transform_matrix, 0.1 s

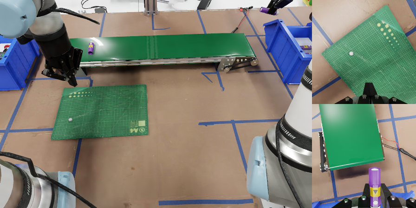R 651 -427 205, 14 18 -97, 98 -16 11, 18. L 367 239 152, -5 -7 -100, 82 -57 0, 0. Camera -131 18 631, 65 -2 -76, -5 -100 -1
right matrix: 0.137 0.981 0.139 0.651 0.970 -0.162 0.183 -0.427 0.202 0.110 -0.973 0.205; gripper: 0.018
left matrix: 0.567 0.822 -0.051 0.367 0.819 -0.569 -0.072 0.239 -0.088 0.000 -0.996 0.152; gripper: 0.000

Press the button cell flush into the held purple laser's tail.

right matrix: 0.055 0.998 0.024 0.682 0.998 -0.055 0.035 -0.532 0.036 0.022 -0.999 0.185; gripper: 0.000
left matrix: 0.569 0.822 -0.009 0.339 0.822 -0.569 -0.004 0.268 -0.009 -0.005 -1.000 0.096
